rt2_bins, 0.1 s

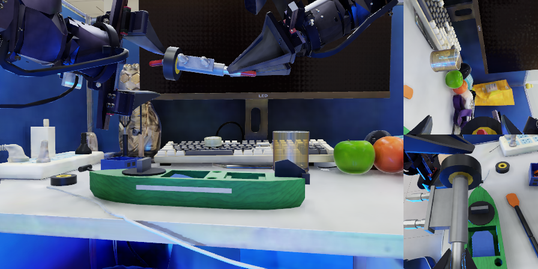R 374 -64 179, 9 88 -47, 97 -19 -17, 10. L 402 48 179, 81 -58 -10, 0 -16 99, 56. Camera -33 -16 111, 100 0 -4, 0 -100 0

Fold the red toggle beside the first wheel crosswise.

0 128 129 128 128 128 128 255 128 128 128 128 128 127 93
